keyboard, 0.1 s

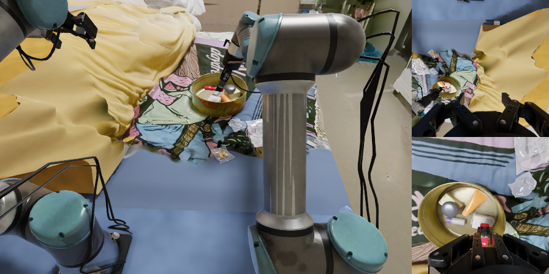R 58 635 1002, -33 94 8, -24 0 -97, 21. L -338 312 692, 5 88 48, -100 2 7, 88. Camera 735, 0 68 73, 100 0 0

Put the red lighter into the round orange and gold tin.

R> f5 w3 x20
